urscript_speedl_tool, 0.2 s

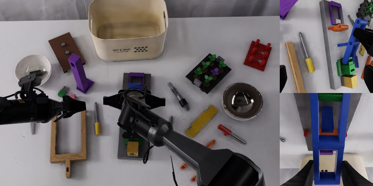R -15 857 424, 0 79 61, -100 -1 2, 36. L -192 819 369, 65 67 35, 75 -64 -16, 100. Camera 968, 0 89 45, 100 0 0

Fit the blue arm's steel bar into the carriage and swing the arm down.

speedl(in_tool([0.003, 0.000, 0.023, 0.00, 0.05, 0.00]), a=5) # right
rq_move(170) # right
speedl(in_tool([0.000, 0.000, 0.000, 0.00, 0.00, 0.00]), a=5) # left
rq_move(0) # left
